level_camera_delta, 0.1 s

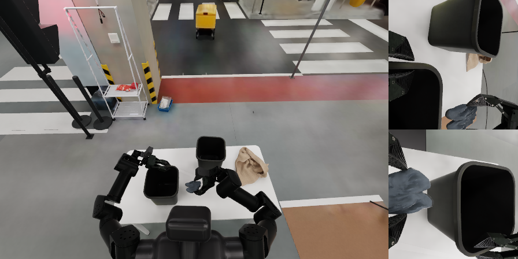R -17 1074 420, -62 79 1, 0 -1 100, 69. L -191 1084 562, 84 54 -3, 2 -9 -100, 15. Camera 1299, -1 77 64, 100 2 0

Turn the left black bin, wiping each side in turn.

R499500502500500500460 L496490503501498501534
